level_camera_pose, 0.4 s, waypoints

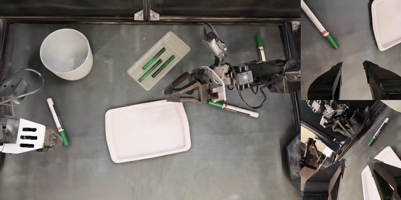R 49 568 158, -97 0 -25, -14 82 56, 32. L -219 593 54, 39 92 7, 92 -39 -7, 31. Camera 703, 1 97 25, 100 -1 0
R512642289403500475486582556032 L445648263539592507592461493031

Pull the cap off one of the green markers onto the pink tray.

R512642289403500474485582555032 L444659264509600501594491532030
